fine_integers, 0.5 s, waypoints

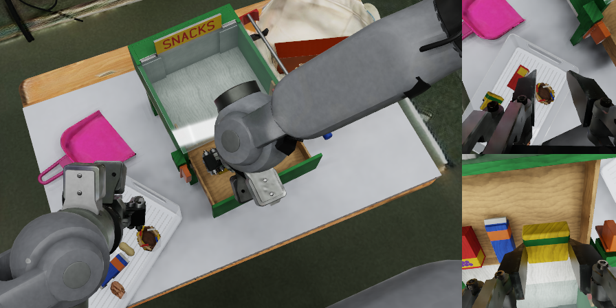R 419 -62 162, 31 3 -95, -10 100 0, 39. L 389 114 221, 45 -21 -87, -41 -91 0, 30. Camera 107 48 979, 36 -14 -92, -37 -93 0
41936,-6181,16164,-1391,28261,235,3928,38865,11374,22072,28638,-6189,7658,3002

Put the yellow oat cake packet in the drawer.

44232,-5963,12276,-1218,28288,157,2290,38874,11400,22055,28633,-6196,7656,3122
